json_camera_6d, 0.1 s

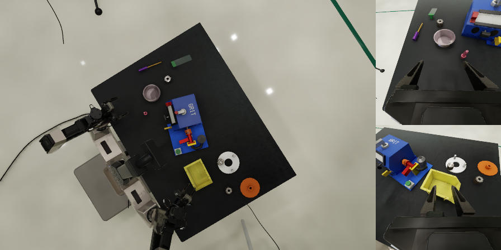R 17 349 1258, 56 -65 52, 76 65 0, 39. L -393 -118 1337, 72 -48 50, 55 84 0, 101. Camera 1459, 0 -6 -100
{"right": {"position": [0.017, 0.349, 1.258], "rotation": [0.340, -0.397, -0.853, 0.758, 0.652, -0.002], "gripper": 0.039}, "left": {"position": [-0.393, -0.118, 1.337], "rotation": [0.416, -0.270, -0.868, 0.549, 0.836, 0.003], "gripper": 0.101}}

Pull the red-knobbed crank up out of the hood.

{"right": {"position": [0.022, 0.323, 1.259], "rotation": [0.328, -0.423, -0.845, 0.779, 0.626, -0.011], "gripper": 0.038}, "left": {"position": [-0.393, -0.118, 1.337], "rotation": [0.416, -0.270, -0.868, 0.549, 0.836, 0.003], "gripper": 0.101}}
